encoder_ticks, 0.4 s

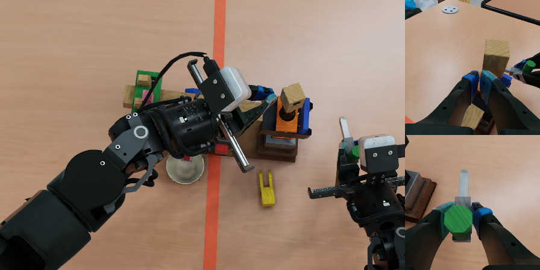R joints -16 25 -7 78 21 8 1, 281 -213 78, 84 15 -52, 18 -98 0, 15. L joints -20 -19 47 77 -23 -23 4, 319 -77 186, 44 -86 -27, -89 -46 2, 0. Camera 44 4 914, 29 1 -96, 3 -100 0
1869,2327,1964,2938,2281,2134,2063,15,1815,1836,2584,2926,1785,1787,2092,0

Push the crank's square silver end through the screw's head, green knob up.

1762,2393,2016,3192,2333,2126,1925,0,1788,1871,2587,2844,1806,1785,2052,0
